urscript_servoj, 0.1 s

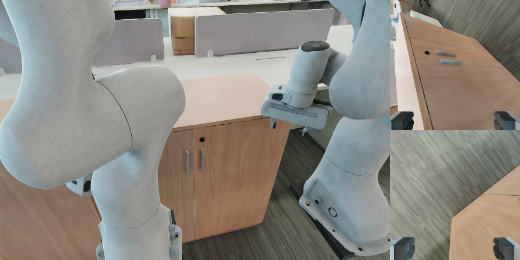R joints 11 17 -32 -159 -116 192 0, 258 -267 460, 3 2 -100, 61 79 3, 78. L joints 32 19 -1 -165 -107 129 -41, 266 296 435, 55 -54 -64, -48 43 -77, 77. Camera -304 201 941, 78 -20 -59, -24 -97 0
servoj([0.1953, 0.2992, -0.5597, -2.7764, -2.0222, 3.3443, -0.0062]) # right
rq_move(0) # right
servoj([0.5656, 0.3321, -0.0104, -2.8859, -1.8687, 2.2537, -0.7125]) # left
rq_move(3) # left

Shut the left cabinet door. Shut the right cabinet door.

servoj([0.2487, 0.3026, -0.6075, -2.7918, -1.9959, 3.3588, -0.0135]) # right
servoj([0.5501, 0.2726, -0.0227, -2.9098, -1.8612, 2.2910, -0.7713]) # left
rq_move(0) # left
